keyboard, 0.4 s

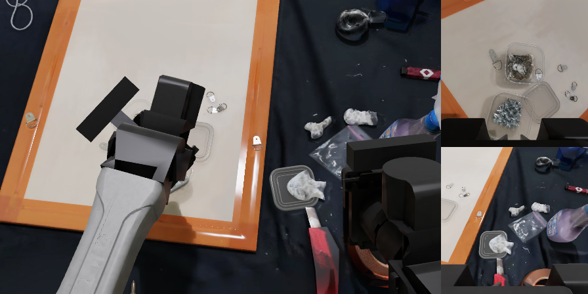R 188 686 221, -8 70 71, 99 -1 12, 28. L -76 736 307, -23 86 46, 66 -21 72, 16. Camera 836, 0 91 42, 100 0 0

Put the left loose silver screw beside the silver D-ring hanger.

R> d6 r4 s9 L> f5 w4
